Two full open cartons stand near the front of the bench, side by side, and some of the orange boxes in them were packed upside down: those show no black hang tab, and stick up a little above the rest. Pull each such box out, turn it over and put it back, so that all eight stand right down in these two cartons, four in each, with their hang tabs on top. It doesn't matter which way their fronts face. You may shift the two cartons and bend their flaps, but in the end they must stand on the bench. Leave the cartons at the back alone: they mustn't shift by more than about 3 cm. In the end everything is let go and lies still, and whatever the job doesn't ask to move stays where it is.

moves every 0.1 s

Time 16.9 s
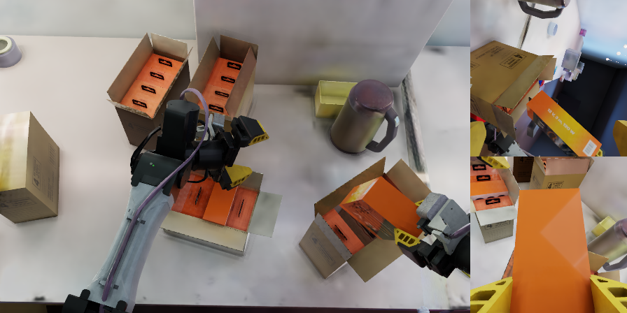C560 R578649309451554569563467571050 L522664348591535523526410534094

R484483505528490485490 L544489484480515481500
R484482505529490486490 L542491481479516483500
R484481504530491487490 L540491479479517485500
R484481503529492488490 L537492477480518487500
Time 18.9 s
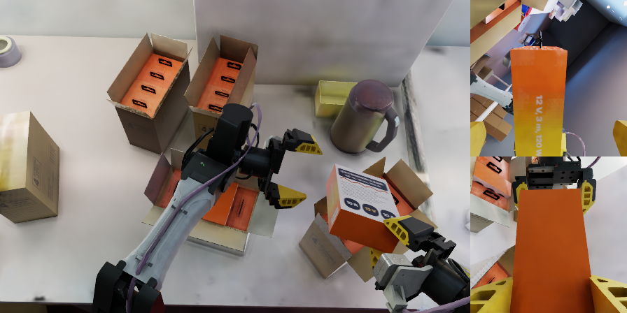C560 R566649303446535576524419553050 L546662335598515484521422559094

R498486504505501504490 L506498498500504498500
R499489503504500503490 L503497498
R500493502502500502490 L501497499
R500497500 L500498500
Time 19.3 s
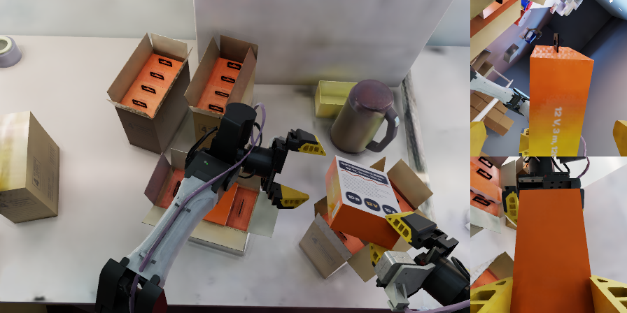C560 R566646304445530578526417550050 L548662334597514481522422558094

L500499500
hold
hold
hold
L505497499501501500500
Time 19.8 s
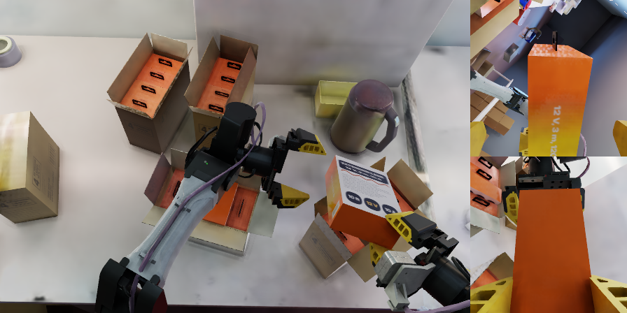C560 R566646304445530578526417550050 L548661334597513481522421558094

L510492497502502499500
L516490489503504499500
L519491482502506499500
L513495485501504500500
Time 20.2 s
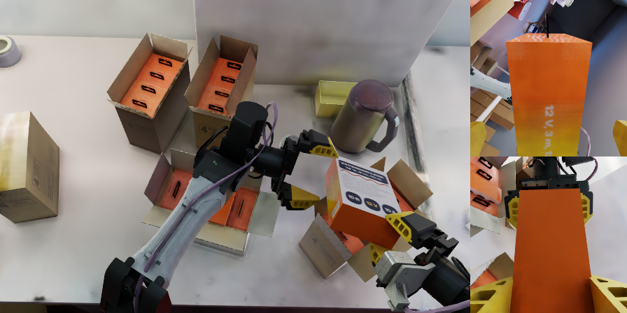C560 R566646304445530578526417550050 L552658331597512477523419554094

L512497487500504500500
L510499489500503500500
L511498489500503500500
L510498489500503500500
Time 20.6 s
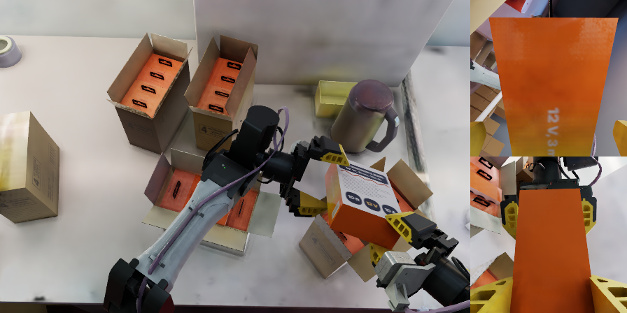C560 R566646304445530578526418550050 L556657327595512473525419553094

L508497492
L506497495500501501482
L505497496500501501482
L506498495500501501490
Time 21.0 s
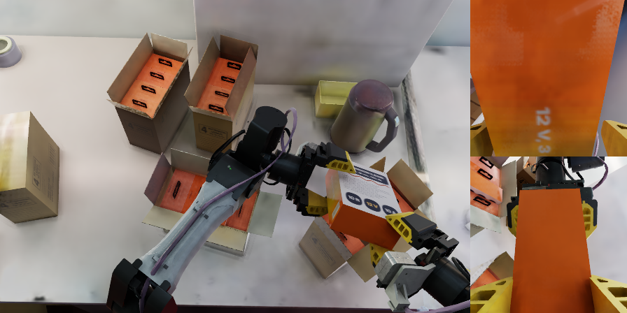C560 R566646303445530578526418550050 L559655324595511470526418551077

L505501494499501502500
L505503494499501503500
L503503497
L501503499
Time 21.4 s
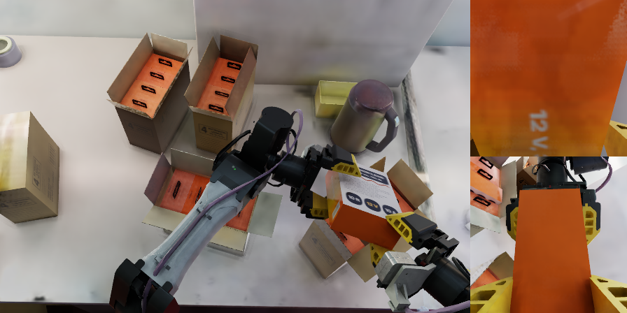C560 R566646303445530578526418550050 L560655322594512468528419551077

L500505500
L500505500
L500504501
L500504501
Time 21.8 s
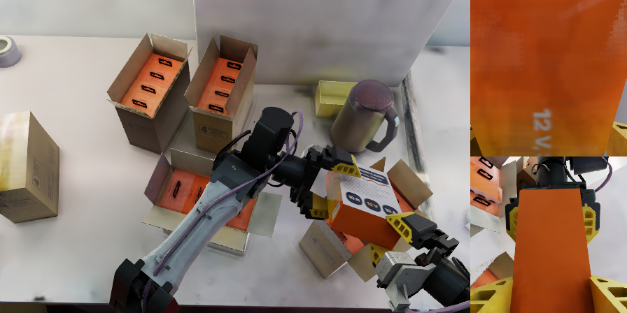C560 R566646303445530578526418550050 L560655322594512467528419551077

L500504501
L500503501
hold
hold
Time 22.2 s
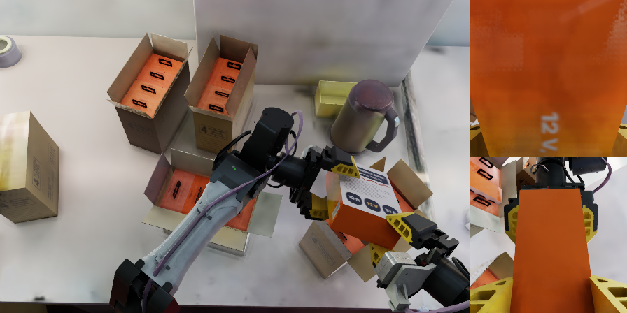C560 R566646303445530578526418550050 L560656322594513468529419551077

hold
hold
hold
L500500500500500499464
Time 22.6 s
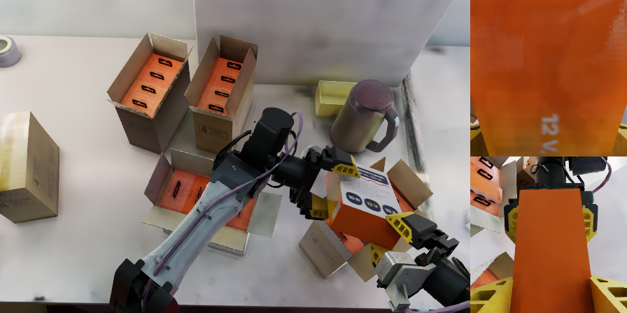C560 R566646303445530578526418550050 L560656322594514468529419551068

L500500500500500499464
L500500500500500500481
L500500500500500500494
L500499500500500500495
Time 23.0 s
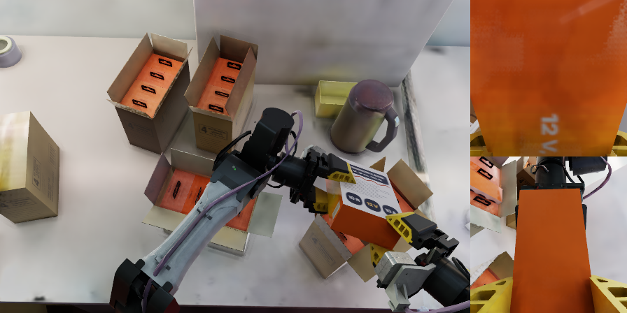C560 R566646303445530578526418550050 L560656322594513468529419551045

L500499500500500500495
L500499500500500500495
R500499500500500500523 L500499500500500500506
R500499500500500500523
R496491489500501500519
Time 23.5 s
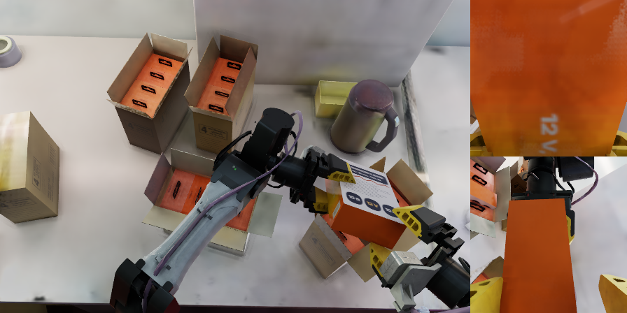C560 R566643303444526578528417548071 L560657323594514469529420552045

R491493478497502497500 L500497498
R493493478497503497500 L499497498
R499501488493507494500 L499497499504502497500
R503512497490510491500 L499497498507502496500
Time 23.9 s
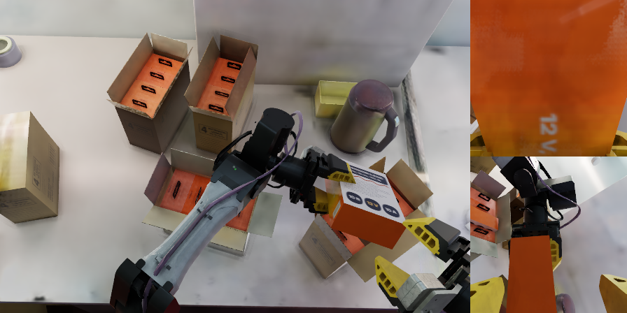C560 R563632294437520575533419548071 L560657323594514469529420552045

R501513503486507490489 L499497498520504492500
R501516507484504491489 L499497498533506487500
R502518512482502492485 L499496499551508481500
R500520510481499493491 L499496498564510476500
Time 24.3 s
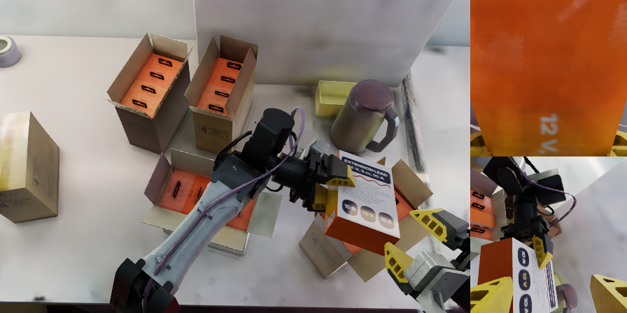C560 R565626298443526578539424553056 L560657323594514469522405524045

R495521506480495494487 L499495498569511474500
R492524503480493494491 L499496499566510475500
R491526500481493493495 L499495499559509478500
R492529497484494492500 L499495498543507484500
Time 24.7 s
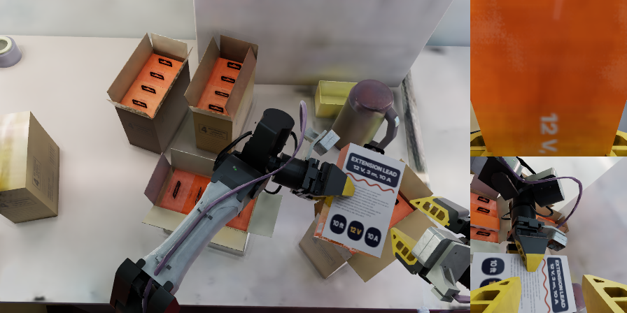C560 R564623301440531574539431561045 L560657323594515469503406466045

R493528497484495493491 L499494498539507485500
R495527500484496493491 L499494498539507485500
R497522503484497494495 L499494498541507484500
R495523503484496494500 L499494498541507484500
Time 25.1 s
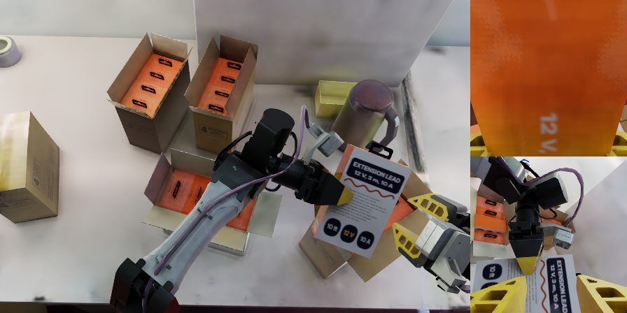C560 R564621302438534571539435565037 L560657323594515469491424436045

R495527500485496493500 L499494498552508480500
R495530497486496493500 L499494498564510476500
R495531496487497492500 L499494498574512473500
R498528496489499493500 L499493498579512471500
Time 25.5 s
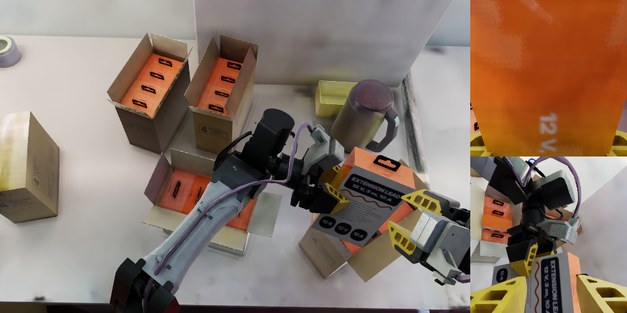C560 R563622302437538568536438569037 L560657323594515469473474407045

R498526498490499493500 L499493498581513470500
R498527499490500493500 L499493498582513470500
R498525500491500493500 L499493498561510477500
R498520499493500495500 L499493498538506485500
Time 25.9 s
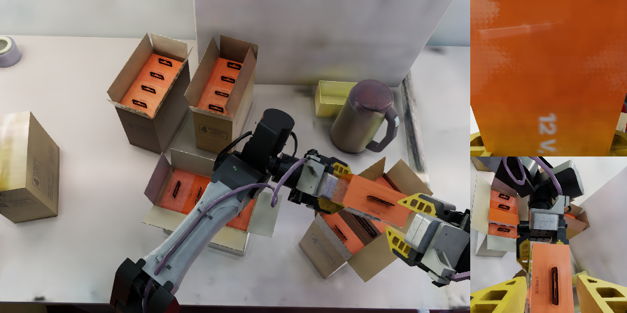C560 R563626302438544565534440573037 L561657323594515469465543417045

R499513500496500496500 L499493498520504491500
R500507500 L499493498511503494500
L499493498507502496500
L499493498505502497500
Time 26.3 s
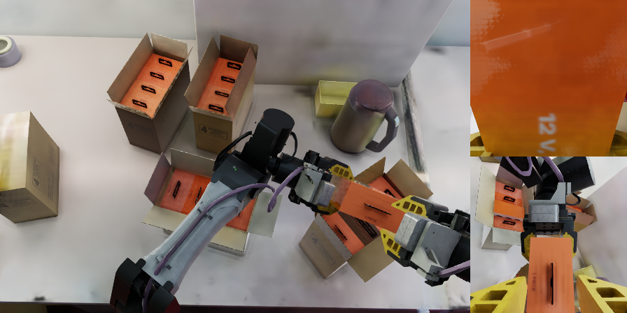C560 R562629302440548564533442575037 L561657323594515469466554423045

R500498500 L499493497503501497500
R500497500 L499493497
R501498500 L499494497
R501497500 L498496497
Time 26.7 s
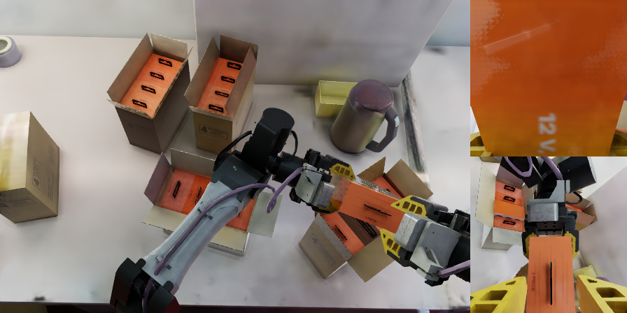C560 R562629302440548564533442575037 L561656323594514469467558425045

R500497500 L498498496
R500497499 L498498497
R500498499 L498498497
R501498500 L498496497
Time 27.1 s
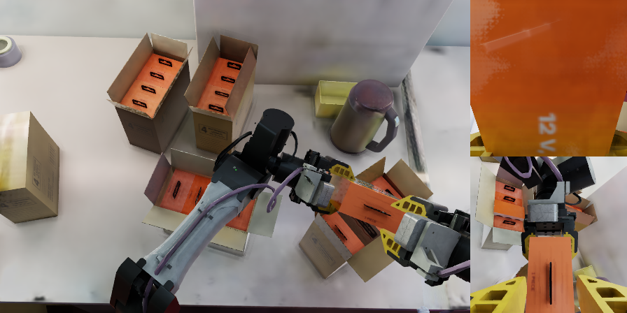C560 R562629302440548564533442575037 L561657323594514469466556424045

R501498500 L498496498
R500498500 L498495498
L499495498
L499496498
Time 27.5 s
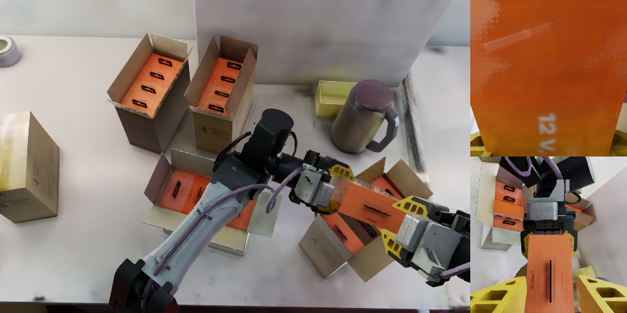C560 R563629302440548564532442574037 L560656322594514469466556424045

hold
hold
hold
hold
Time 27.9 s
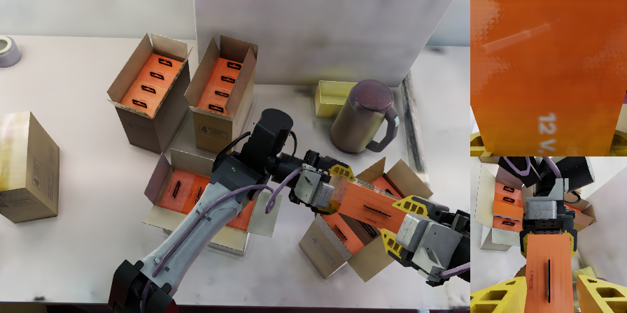C560 R563629302440547564533441574037 L560655322594514469467556425045

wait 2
R500511508495500504492
R500523516491499507492
R499529520491499507486
R493524516493496507490
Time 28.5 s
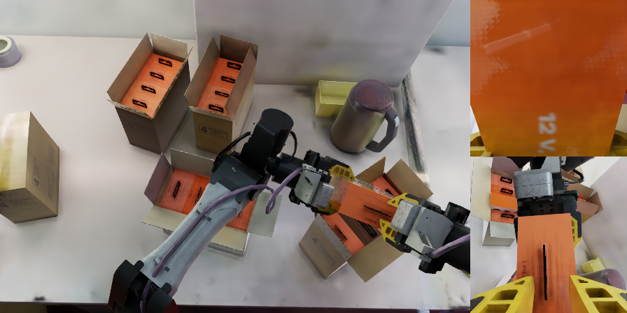C560 R565636307442551563537447577026 L560655322594514469467556425045

R489510507498494507495
R491500502500494506500
R494500500499496503479
R496500500499498501479
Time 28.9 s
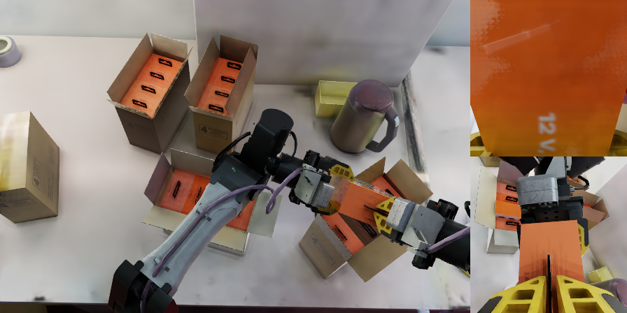C560 R563638308436548560536450579004 L560656322594514469466556424045

R497501500499498501493
R498501501
R498501501
R497501500
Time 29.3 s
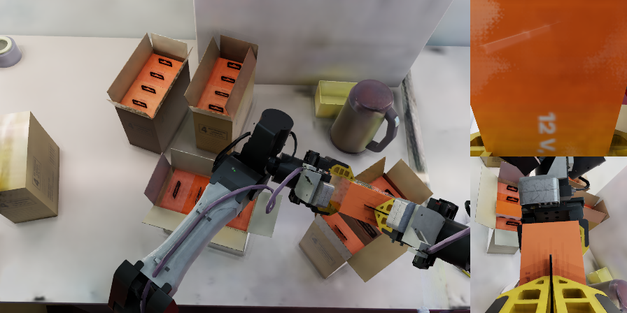C560 R563638308436548560536450579001 L560656322594514469466555424045

R497501500 L500500501501501500539
R497501500 L500500501501501500539
L486500507500496501523
R501493500503501501500 L473506514497491503500
